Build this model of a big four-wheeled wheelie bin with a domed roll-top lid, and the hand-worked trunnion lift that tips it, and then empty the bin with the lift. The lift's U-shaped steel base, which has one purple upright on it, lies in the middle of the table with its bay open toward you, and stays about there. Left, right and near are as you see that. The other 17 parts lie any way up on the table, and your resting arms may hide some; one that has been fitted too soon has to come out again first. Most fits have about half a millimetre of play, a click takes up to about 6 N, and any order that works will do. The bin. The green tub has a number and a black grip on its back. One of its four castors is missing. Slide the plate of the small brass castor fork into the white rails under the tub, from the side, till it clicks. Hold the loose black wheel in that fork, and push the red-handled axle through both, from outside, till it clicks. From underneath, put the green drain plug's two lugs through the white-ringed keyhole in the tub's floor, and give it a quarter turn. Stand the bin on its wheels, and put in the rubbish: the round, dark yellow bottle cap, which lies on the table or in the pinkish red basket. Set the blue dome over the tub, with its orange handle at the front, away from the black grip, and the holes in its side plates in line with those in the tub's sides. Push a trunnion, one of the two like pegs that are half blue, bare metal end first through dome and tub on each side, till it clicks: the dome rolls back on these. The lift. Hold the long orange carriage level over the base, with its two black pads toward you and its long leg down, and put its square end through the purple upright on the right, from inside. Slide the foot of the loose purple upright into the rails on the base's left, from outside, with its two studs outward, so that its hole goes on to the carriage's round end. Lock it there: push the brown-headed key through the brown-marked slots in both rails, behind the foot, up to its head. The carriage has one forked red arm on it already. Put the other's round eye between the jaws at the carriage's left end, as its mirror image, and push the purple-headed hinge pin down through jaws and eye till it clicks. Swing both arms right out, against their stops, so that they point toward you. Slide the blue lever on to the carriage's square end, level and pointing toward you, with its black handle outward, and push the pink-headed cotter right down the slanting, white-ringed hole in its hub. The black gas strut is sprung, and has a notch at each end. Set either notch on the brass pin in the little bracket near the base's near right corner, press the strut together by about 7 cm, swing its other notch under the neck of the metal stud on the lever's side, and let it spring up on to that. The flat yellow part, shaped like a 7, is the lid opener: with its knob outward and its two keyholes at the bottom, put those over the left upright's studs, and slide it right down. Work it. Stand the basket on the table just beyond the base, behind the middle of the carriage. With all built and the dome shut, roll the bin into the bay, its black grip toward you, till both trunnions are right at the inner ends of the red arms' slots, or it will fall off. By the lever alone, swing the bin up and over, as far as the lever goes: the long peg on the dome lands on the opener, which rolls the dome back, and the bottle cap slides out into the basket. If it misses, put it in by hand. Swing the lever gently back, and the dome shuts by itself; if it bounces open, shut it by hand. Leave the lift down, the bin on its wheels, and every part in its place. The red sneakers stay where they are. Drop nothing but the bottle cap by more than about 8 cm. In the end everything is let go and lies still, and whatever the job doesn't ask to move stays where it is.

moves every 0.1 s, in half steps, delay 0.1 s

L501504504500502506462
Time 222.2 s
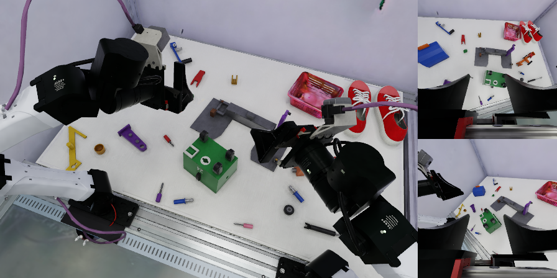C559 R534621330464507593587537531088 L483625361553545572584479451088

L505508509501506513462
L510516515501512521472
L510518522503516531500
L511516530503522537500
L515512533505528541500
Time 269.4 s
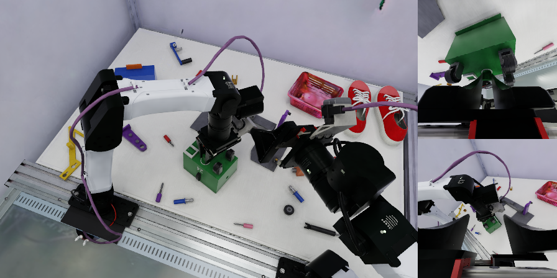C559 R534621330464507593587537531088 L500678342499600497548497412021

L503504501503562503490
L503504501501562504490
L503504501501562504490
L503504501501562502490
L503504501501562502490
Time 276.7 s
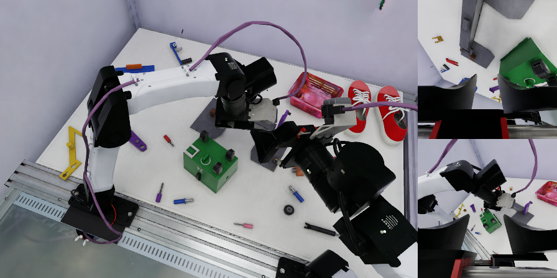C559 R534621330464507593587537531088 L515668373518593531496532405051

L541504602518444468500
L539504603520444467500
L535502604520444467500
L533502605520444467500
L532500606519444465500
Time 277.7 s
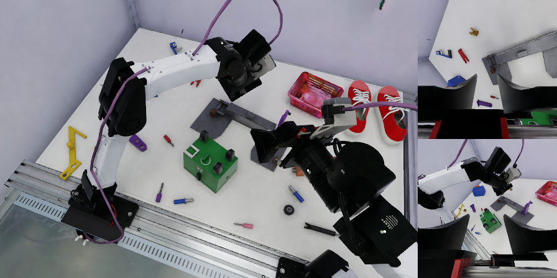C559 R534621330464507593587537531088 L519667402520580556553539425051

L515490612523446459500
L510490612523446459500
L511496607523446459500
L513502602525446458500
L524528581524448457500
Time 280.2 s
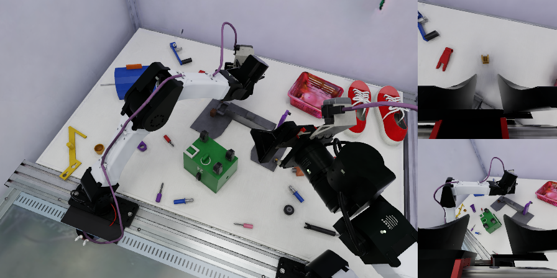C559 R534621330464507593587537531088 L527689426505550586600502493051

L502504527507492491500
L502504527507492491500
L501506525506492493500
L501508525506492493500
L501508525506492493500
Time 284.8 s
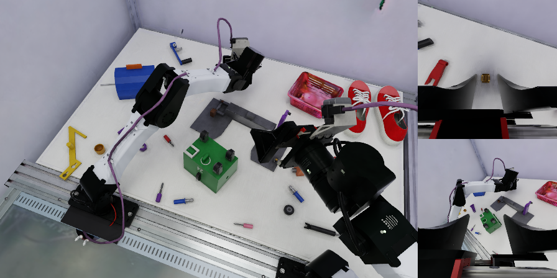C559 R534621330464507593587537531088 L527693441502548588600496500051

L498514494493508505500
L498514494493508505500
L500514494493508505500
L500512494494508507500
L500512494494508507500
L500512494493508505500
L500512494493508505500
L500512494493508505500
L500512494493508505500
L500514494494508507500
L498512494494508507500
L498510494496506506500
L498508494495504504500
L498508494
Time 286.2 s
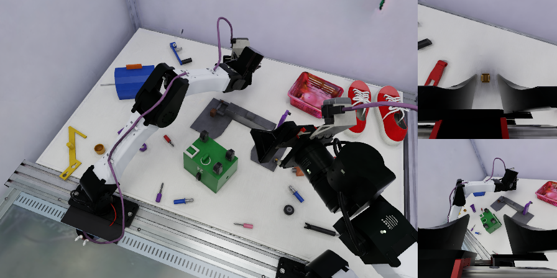C559 R534621330464507593587537531088 L527694441504549587600497498051

L497508497
L499506496
L499504498
L499504498
L499504498
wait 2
L499502498499502503460
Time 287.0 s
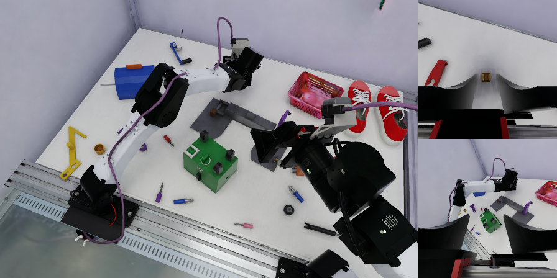C559 R534621330464507593587537531088 L527694441503550586600498497051

L499502498499502503460
L499504498499502503460
L499504498498502501480
L499504498498502501480
L499502498498502501480
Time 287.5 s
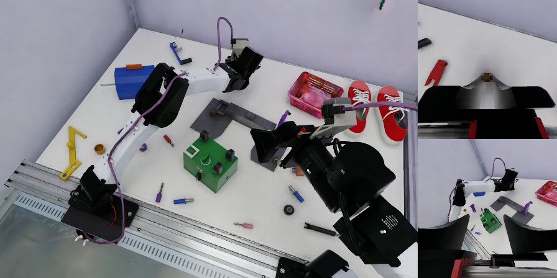C559 R534621330464507593587537531088 L527694441504550586600498497021

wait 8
L499504498
hold
hold
L499502498
L499502498
L499502498
hold
L499502498
hold
hold
L499502498
L499502498
hold
hold
hold
hold
hold
R495504504494500500460 L499486496
R490508508487500501460 L499468496
R485516516477500500460 L495442482501504502490
R480520520468500501487 L495418470501506502490
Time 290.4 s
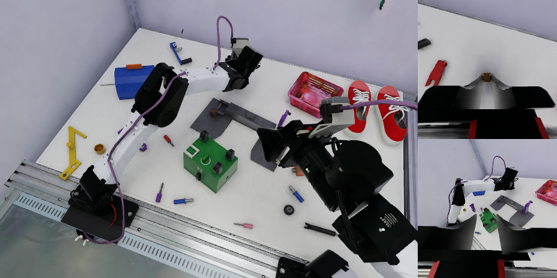C559 R533622331464509593588538530048 L527694441504552586600498496021

R483516513473500502492 L496416472502506499490
R485522510471502502500 L494396462507508495490
R486524508467502504500 L494380457512510491490
R486522509465502505500 L493378447512512491490
R483520511464504505500 L500370442513514489490
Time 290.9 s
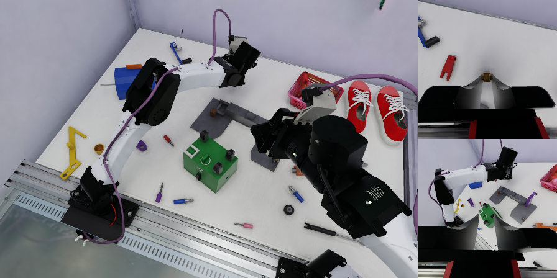C559 R529626335465527590588541522038 L522689434506557582600503491021

R485528510461504504500 L500372438515516488490
R486532508460506502500 L495386436514516491490
R488532507460506502500 L487396432512518491490
R489532506460508502500 L485402433512518491490
R491532504462510502500 L483408432512516491490
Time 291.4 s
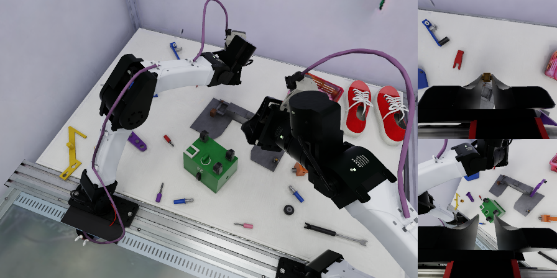C559 R525632339466547582589545511038 L518674420515558580598501480021

R493534503460512502500 L480410431511516489490
R493534503460512502500 L477416428511518489490
R494534502462512502500 L474424426511518489490
R494534502461512500500 L468432427512518491490
R497536499460514500500 L468438427512518491490
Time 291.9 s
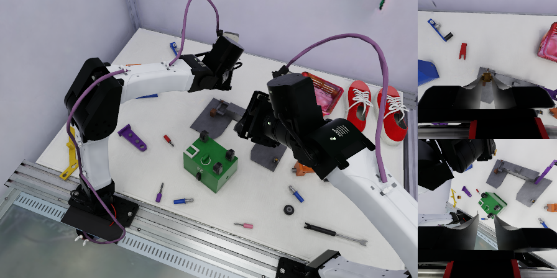C559 R522638341470564571589545497038 L512664406525558578595500470021

R497534499461514500500 L468446427512518491490
R499536496461516500500 L464454428512518491490
R500536494461516498500 L462460427512518491490
R500534494461518498500 L462466429510518492490
R500534494461518498500 L461472431511518489490
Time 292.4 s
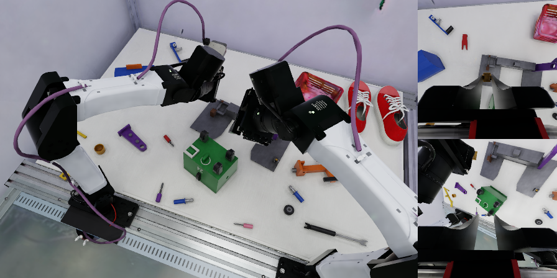C559 R519643343475576560589542483038 L503661392532558575592500461021

R503536490460520496500 L461480431511518489490
R505536490460520496500 L460488434510518492490
R506536487459520494500 L462494435511518489490
R506536487459520494500 L464498439511520489490
R507536485461520493500 L462508440510520492490
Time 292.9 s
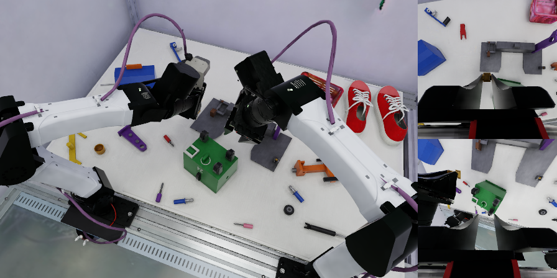C559 R517650345482588543588534466038 L491663377542558570586499450021

R508538482459522492500 L465512443512520491490
R509540479456524491500 L468516444511520489490
R510532481460522492500 L477516455510516492490
R511532479460522492500 L482514464509514490490
R514528475462522491500 L489512472510512492490
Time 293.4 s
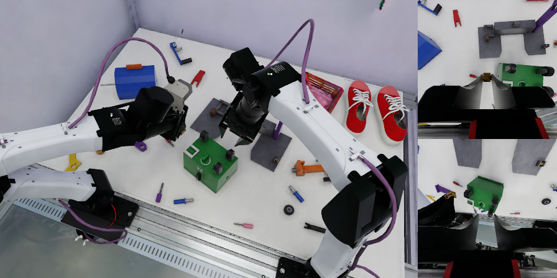C559 R516656345489595528585524453038 L483668366549557566581498441021

R514524475466520489500 L491516476510512492490
R514522475469518491500 L500510477510510492490
R514520475470516490500 L510504481509508490490
R514516475473516491500 L515500484509506490490
R515510477477514491500 L514498491509502490490
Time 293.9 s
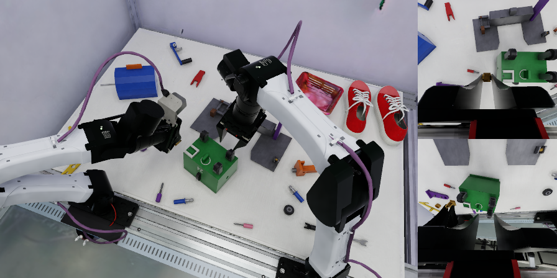C559 R516661345494599515581514444038 L480673360554557562576499435021

R515510477477514491500 L516490496509500490490
R515510477477512491500 L520482501510496488490
R514510480477512491500 L522482502510494488490
R516512479477512491500 L521482505510492488490
R517510477479512491500 L520482507508490488490
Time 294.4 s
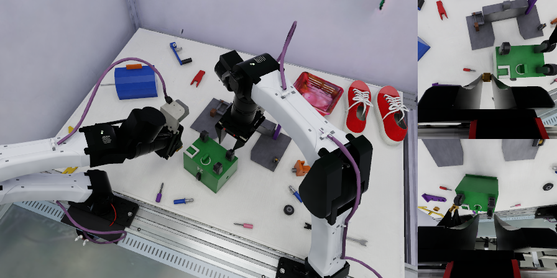C559 R515663344497600508579507439038 L481674356557557560573500431021

R517506477482510492500 L518482513508490488490
R516504479485510493500 L516480515508490488490
R516502479485508493500 L515476516510490486490
R514502482487508494500 L515476516510490486490
R514500482487506494500 L516474515510490486490
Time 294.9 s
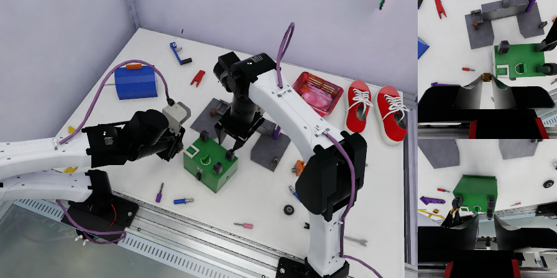C559 R515664344498600505577505437038 L481675355555558560573501432021

R514500482487506494500 L516474515509490484490
R516500481487506494500 L516476515509492484490
R516500481489506493500 L516476515508492486490
R516500481489506493500 L516476515510492486490
R516500481489506493500 L516476515510492486490
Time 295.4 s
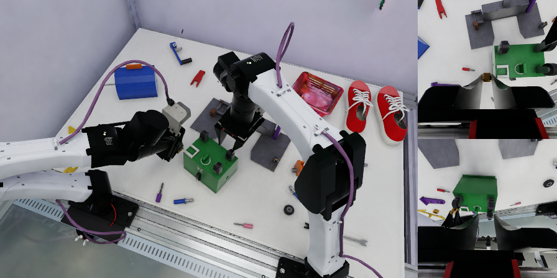C559 R515664344498600505577505436038 L481675355555558560573501432021

R516500481489506493500 L515476516510492486490
R516500481489504493500 L516476515510492486490
R516500481489504493500 L516476515510492486490
R515500484490504495500 L516474515509492484490
R512500487492504495500 L516474515510492486490
R512500487492504497500 L516476515510492486490
R510500488492504497500 L516476515510492486490
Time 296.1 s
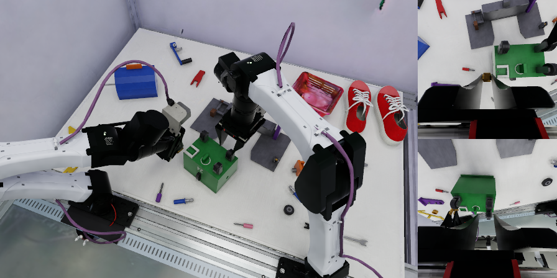C559 R516664344499600503577503436038 L481675355555558560573501432021

R510500488492504497500 L516476515510492486490
R510500488492504497500 L516476515509492484490
R510500488492504497500 L516476515509492484490
R510500488492504497500 L516478513508492486490
R508500488492502497500 L513480512506494487490
R505500492495502498500 L512482510507494489490
R502500495 L512482510507494489490
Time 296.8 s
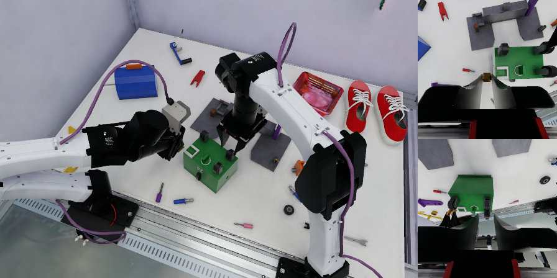C559 R517664342500600501576500435038 L482674356555556562574501433021

L512482510507494489490
L512482510507494489490
L512482510507494489490
R499500496 L512482510505496490490
R498498494496500501500 L512482510505496490490
